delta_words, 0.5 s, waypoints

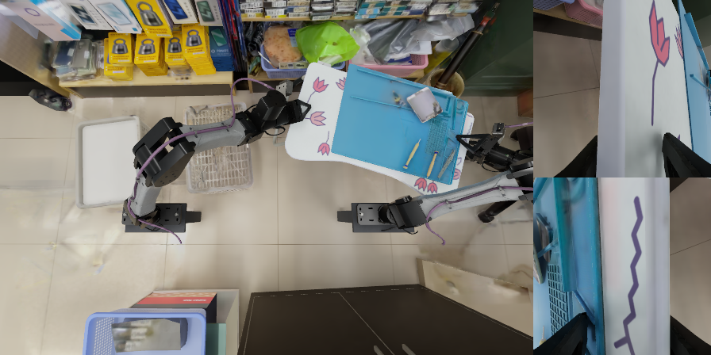R 656 775 251, -60 51 62, 57 82 -13, 45. L 115 734 351, 78 44 45, 57 -79 -20, 38. Camera 1296, -1 99 16, 100 1 0

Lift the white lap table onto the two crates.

R left 13 down 2 away 14 tipnear 4 ccw 1 tipleft 2 close 45 L down 46 away 3 tipnear 3 tipleft 2 close 38
